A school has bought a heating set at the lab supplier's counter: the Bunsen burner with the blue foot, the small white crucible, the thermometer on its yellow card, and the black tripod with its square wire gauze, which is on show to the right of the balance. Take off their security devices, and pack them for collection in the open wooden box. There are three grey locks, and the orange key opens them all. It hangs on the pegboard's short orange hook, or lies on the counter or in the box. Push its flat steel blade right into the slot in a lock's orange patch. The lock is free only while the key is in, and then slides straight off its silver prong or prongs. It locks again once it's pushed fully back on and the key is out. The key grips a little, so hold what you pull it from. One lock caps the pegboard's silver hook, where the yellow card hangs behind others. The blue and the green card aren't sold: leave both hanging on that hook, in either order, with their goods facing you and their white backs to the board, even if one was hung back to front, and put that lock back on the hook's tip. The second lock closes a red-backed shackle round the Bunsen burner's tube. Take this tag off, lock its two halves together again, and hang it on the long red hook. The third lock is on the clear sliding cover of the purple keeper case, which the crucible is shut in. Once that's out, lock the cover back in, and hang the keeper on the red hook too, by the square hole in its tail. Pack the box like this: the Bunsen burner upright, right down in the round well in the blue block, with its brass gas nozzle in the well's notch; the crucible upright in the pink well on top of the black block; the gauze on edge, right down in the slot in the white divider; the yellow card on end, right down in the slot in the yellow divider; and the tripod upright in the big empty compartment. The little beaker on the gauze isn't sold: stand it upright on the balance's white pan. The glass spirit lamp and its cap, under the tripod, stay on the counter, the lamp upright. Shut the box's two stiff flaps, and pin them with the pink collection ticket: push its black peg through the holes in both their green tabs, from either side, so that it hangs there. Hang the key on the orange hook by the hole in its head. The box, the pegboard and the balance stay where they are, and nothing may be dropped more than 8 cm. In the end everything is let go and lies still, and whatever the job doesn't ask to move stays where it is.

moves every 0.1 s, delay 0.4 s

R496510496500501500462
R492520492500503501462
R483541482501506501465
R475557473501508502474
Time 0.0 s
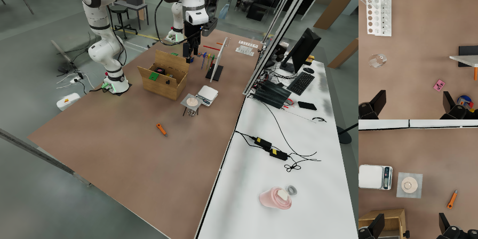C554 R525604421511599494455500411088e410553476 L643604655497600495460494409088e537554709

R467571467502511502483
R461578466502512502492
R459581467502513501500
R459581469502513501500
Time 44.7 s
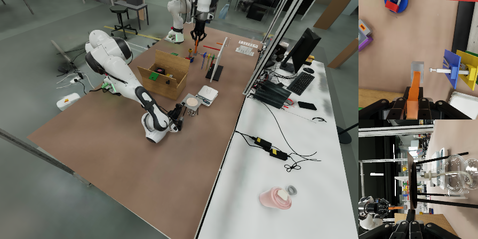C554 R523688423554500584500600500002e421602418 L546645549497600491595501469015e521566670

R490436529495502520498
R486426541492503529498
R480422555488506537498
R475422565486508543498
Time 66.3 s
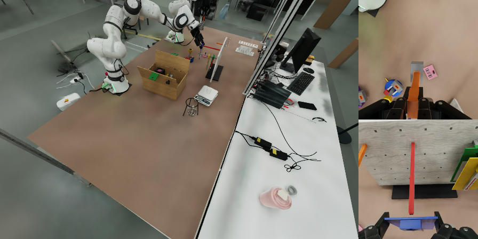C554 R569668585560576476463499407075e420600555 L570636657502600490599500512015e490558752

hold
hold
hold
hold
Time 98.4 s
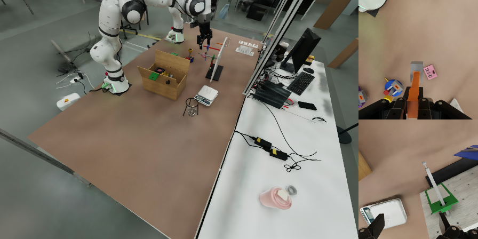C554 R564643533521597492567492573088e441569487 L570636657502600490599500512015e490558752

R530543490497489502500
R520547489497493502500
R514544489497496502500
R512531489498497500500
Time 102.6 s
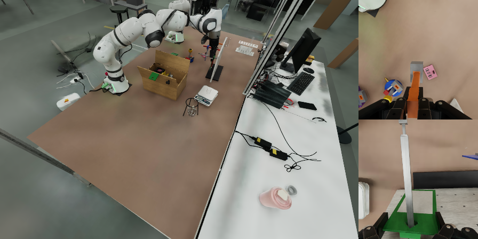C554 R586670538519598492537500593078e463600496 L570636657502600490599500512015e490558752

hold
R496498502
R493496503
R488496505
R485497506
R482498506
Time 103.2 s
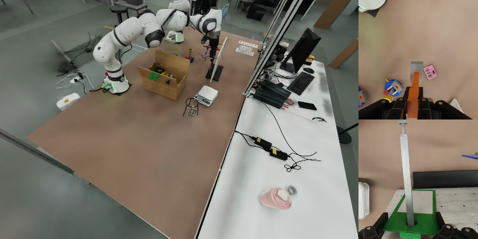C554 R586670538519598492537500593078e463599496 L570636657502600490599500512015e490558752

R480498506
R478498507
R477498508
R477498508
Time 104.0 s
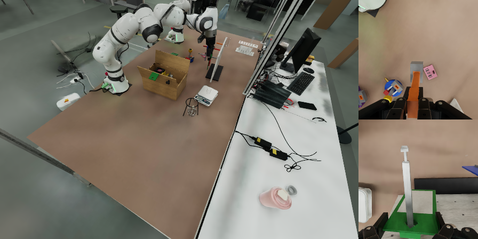C554 R580669541520598490536502593078e459591494 L570636657502600490599500512015e490558752

R477496510
R478496510
R478496510
R478496510
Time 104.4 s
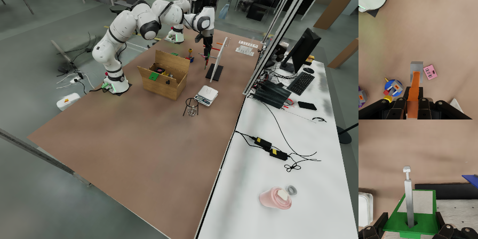C554 R574670542520598490536502593078e456587492 L570636657502600490599500512015e490558752

R478496510
R478496510
R477496510
R477496510
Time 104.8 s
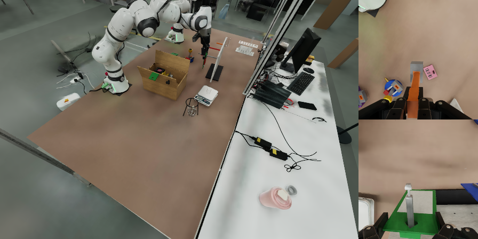C554 R569670544520597490536502593078e454583491 L570636657502600490599500512015e490558752

R477496510
R478496510
R478495510
R478495510
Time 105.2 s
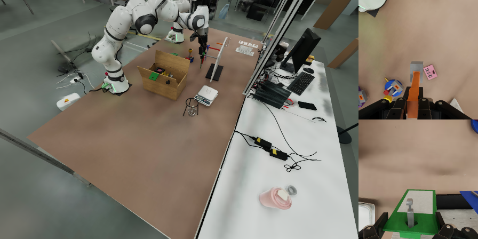C554 R564670546520597490536502593078e451579490 L570636657502600490599500512015e490558752

R478495510
R478495510
R479495510
R482496508
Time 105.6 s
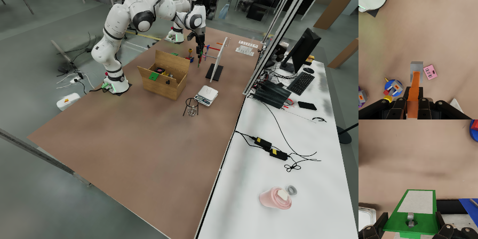C554 R559670548520598490536502593078e448576490 L570636657502600490599500512015e490558752

R488495506
R493495504
R497493504
R500491505
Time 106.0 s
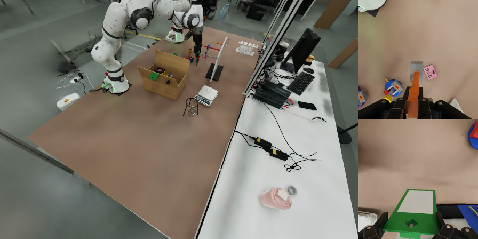C554 R554670550520598491536501593078e446573490 L570636657502600490599500512015e490558752

R501489506
R501490506
R501492504
R501496502
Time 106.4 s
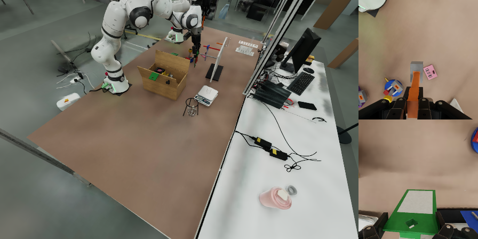C554 R552671550519598490537502593078e444572490 L570636657502600490599500512015e490558752

R501499501
hold
R502501500
R501501500
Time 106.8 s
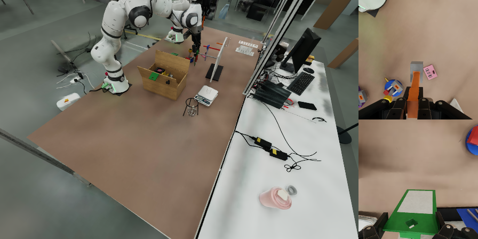C554 R551668551519598492537500593078e444571490 L570636657502600490599500512015e490558752

R501501500
R501501500
R501501501
R501501501
R501501501
R501501501
R491501505
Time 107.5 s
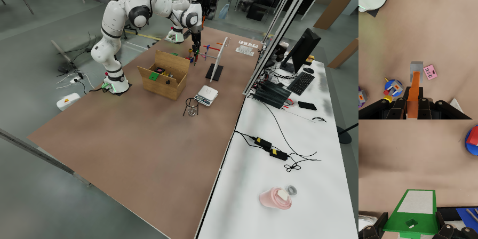C554 R552668551519598492537500593078e443571490 L570636657502600490599500512015e490558752

R480501509
R469501513500501499490
R460501514
R463499508501509498490
R468497502502515498490
R478496496506527499490
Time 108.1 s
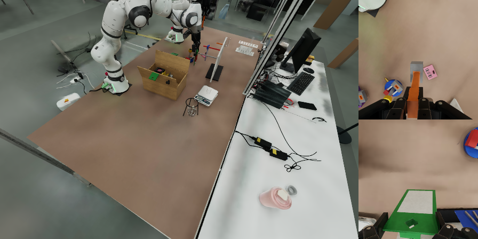C554 R550668553518598493536500593078e443571490 L570636657502600490599500512015e490558752

R485497494509536500490
R490498493510542500490
R493499493511545501490
R494499494509541501490
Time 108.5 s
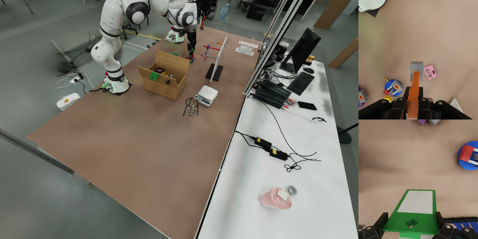C554 R541669559517599495542497591078e440568491 L570636657502600490599500512015e490558752

R494498494508537501490
R494498494505530500490
R494498493504525500490
R494498493504527501490
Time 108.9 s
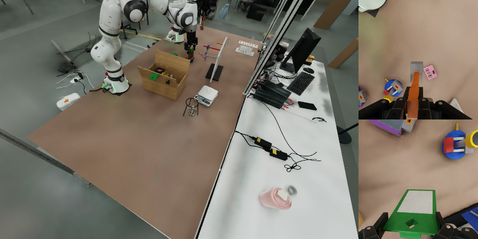C554 R539669559512599501573490568078e438567490 L570636657502600490599500512015e490558752

R494498493505531502490
R495498493505535503490
R495498493506537503490
R495498494504533503490
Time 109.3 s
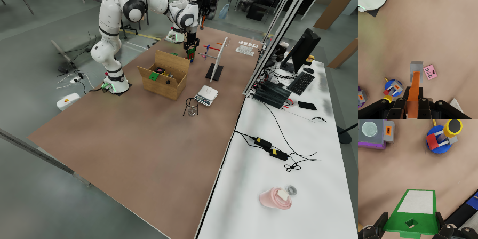C554 R539669560510599506589488543078e437566490 L570636657502600490599500512015e490558752

R495499494503529503490
R495499494502526503490
R495499495502525503490
R496498495503530504490
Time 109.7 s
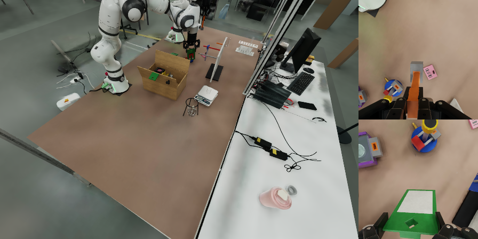C554 R538668560507599511599491513078e437566490 L570636657502600490599500512015e490558752

R496498495504536506490
R497498495504536506490
R497498495503535506490
R497498496502529505490
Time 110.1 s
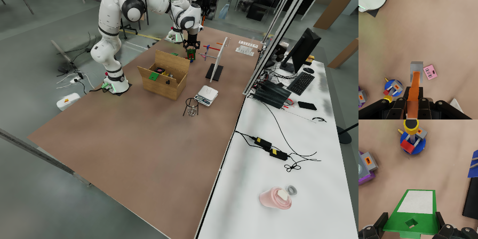C554 R538669559505599515599497488078e437566489 L570636657502600490599500512015e490558752

R496498496501525505490
R496498496501526506490
R497498496501529507490
R498498496501533509490
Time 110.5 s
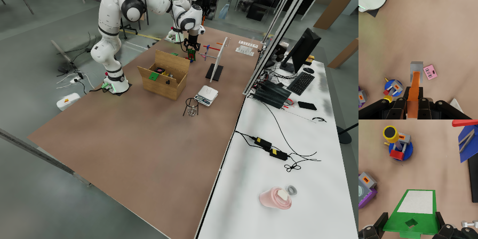C554 R539668559502598520590507457078e437566489 L570636657502600490599500512015e490558752

R499498496502536510490
R499497497501533510490
R499497497501530509490
R499498497500526508490
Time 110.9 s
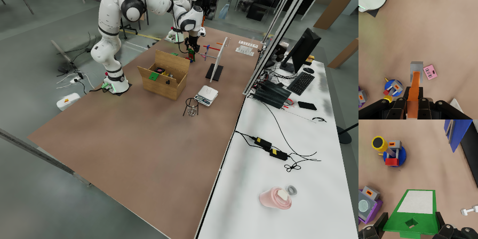C554 R538669559500597524576516437078e437566489 L570636657502600490599500512015e490558752

R498498498500523508490
R499498498501529511490
R499498498501535514490
R500499497502541518490
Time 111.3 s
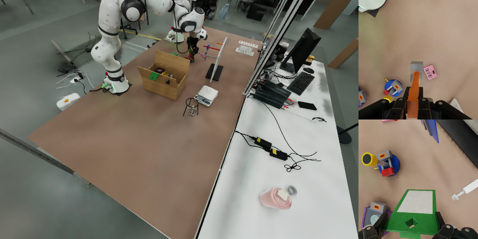C554 R539668559499596529551525418078e437566489 L570636657502600490599500512015e490558752

R500499496502543520490
R500500497501539519490
R501501498501535518490
R506502498500527515490
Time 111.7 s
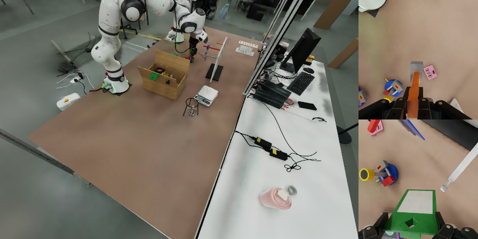C554 R540668559497594533524533408078e437566489 L570636657502600490599500512015e490558752

R511503496500522513490
R519504493499515509490
R524504491499509507490
R524505492499506505490
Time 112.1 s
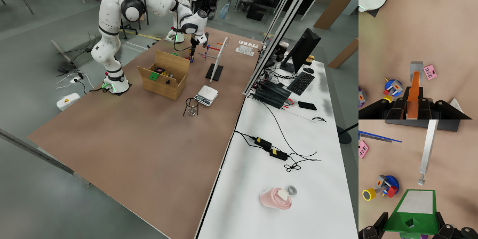C554 R541667558495592538484537409078e438567489 L570636657502600490599500512015e490558752

R523505492498504504490
R515506495497503504490
R508506497496502504490
R502506498496502503490
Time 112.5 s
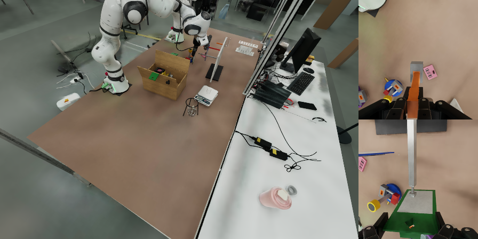C554 R546666555495591541469537412078e441569489 L570636657502600490599500512015e490558752

R500506498495502503490
R498506497495502503490
R498506496495502503490
R499505497496502502490
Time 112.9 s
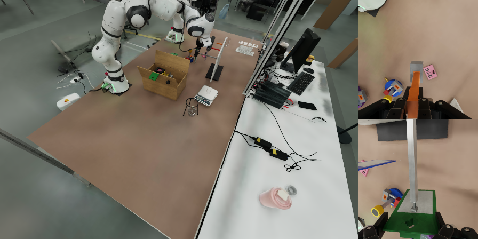C554 R551666555494590543468539414078e445573488 L570636657502600490599500512015e490558752

R500504497497501501490
R500502498
hold
hold
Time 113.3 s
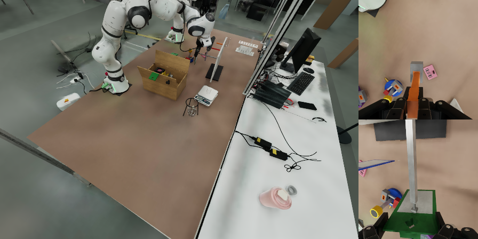C554 R551667555493591541466536413078e446573489 L570636657502600490599500512015e490558752

hold
hold
hold
R501501499
